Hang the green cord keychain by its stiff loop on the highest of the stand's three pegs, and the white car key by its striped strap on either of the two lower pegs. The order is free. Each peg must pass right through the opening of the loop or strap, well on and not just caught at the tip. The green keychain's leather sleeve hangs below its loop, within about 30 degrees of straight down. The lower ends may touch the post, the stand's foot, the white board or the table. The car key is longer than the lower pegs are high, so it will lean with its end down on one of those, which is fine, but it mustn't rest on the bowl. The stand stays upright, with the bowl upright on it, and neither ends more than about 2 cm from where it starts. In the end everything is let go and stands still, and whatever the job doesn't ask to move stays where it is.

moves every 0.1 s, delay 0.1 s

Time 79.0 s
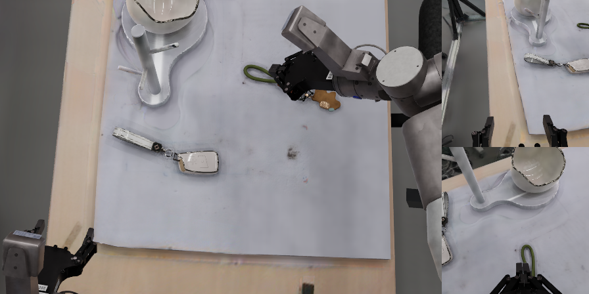C576 R520749344434568530546506588000e580689246 L441745280514558580598500483070e419673153

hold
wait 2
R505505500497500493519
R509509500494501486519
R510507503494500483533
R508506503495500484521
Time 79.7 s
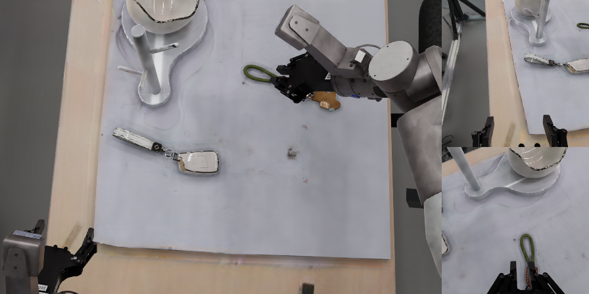C576 R523753343443578526549506587020e579688248 L441745280514558580598500483070e419673153

R510507503495500484519
R509507502495500486509
R507504503496500490505
R505504502497500492500
R506504502498500493500
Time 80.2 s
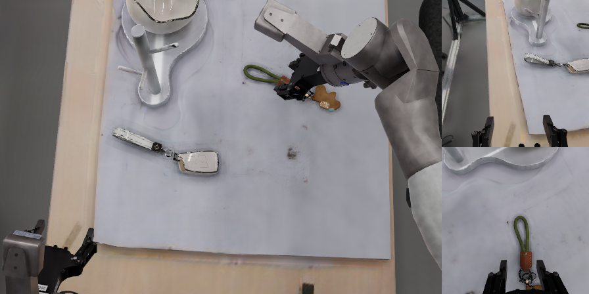C576 R527756344462590519550503587043e576684255 L441745280514558580598500483070e419673153

R505504502498500493500
R506504502498500493500
R502501501499500496500
R502501501499500497500
R504502501498500496500
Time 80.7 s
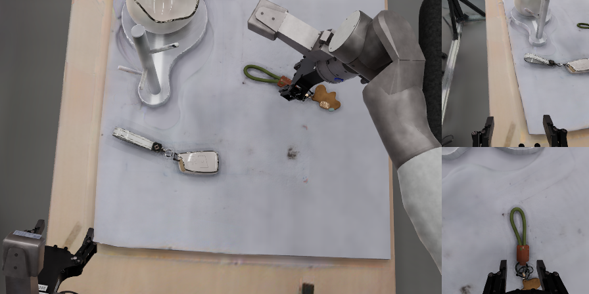C576 R530759344472595515551501586043e573681258 L441745280514558580598500483070e419673153

R503501502499500497500
R501499502
R501499502
hold
hold
hold
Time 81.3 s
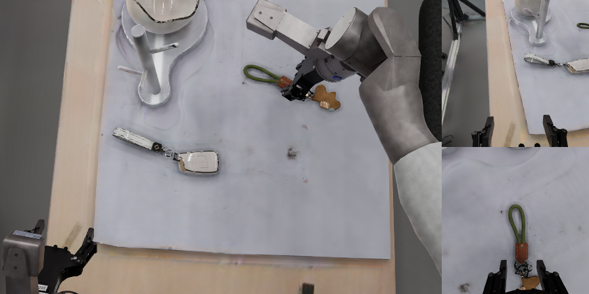C576 R531760344475596514551501586043e572680259 L441745280514558580598500483070e419673153

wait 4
R499503500
R499505501
R499507501
R500505502
R500505502500500499500
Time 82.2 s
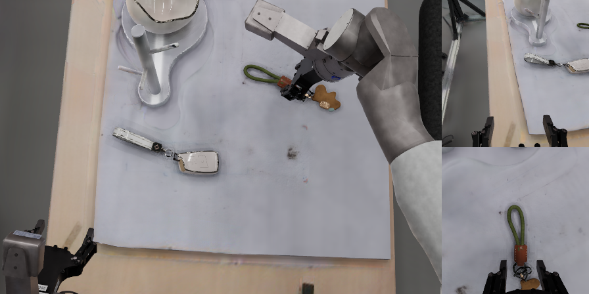C576 R531761344475596514551501586043e571680260 L441745280514558580598500483070e419673153

R500506502
R499507501
R499506501
R499505501
R499505502
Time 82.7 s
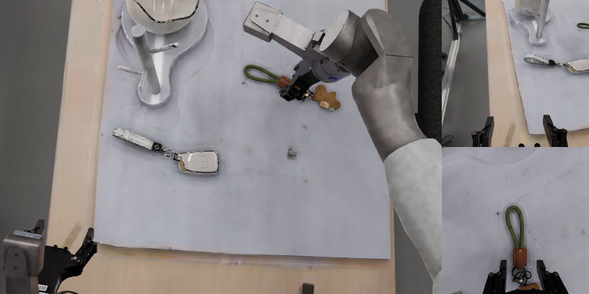C576 R530764345476596514551500586043e568680261 L441745280514558580598500483070e419673153

R499506501
R499505501
R498506501
R498506501
R498506501
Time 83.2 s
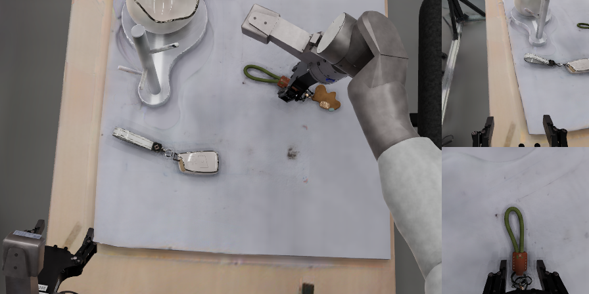C576 R530767346476596514551500586043e566680262 L441745280514558580598500483070e419673153

R499505501
R499504501
R499504501
R499502501500500500460
R500500500500500500460
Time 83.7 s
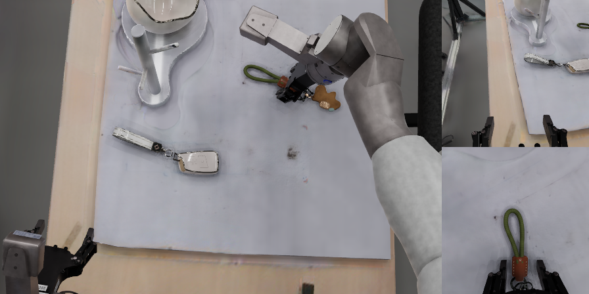C576 R530770346476596514551500586037e564679262 L441745280514558580598500483070e419673153

R500500500500500500469
R501500500500500500482
R501501500500500500483
R500500500500500500483
hold
